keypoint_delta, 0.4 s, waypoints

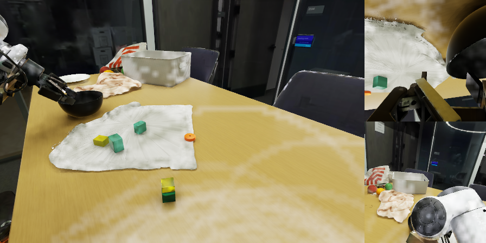R -398 234 651, 63 71 31, -33 -11 94, 57. Camera 334, -1 46 89, 100 1 0

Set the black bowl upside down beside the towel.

R499499509507492503509489503
